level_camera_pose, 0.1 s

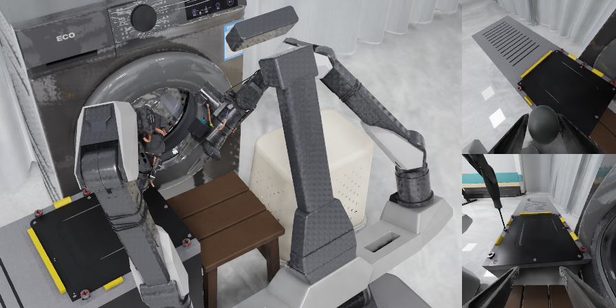R -115 980 1036, -66 63 -40, -52 0 86, 50. L -224 888 800, -36 93 0, 18 7 98, 32. Camera 1467, 0 67 74, 100 0 0
R471745509434563460448500586050 L444722450464593500518507598032

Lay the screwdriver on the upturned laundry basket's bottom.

R471745509434563460448501586050 L444723450464593501517506598000
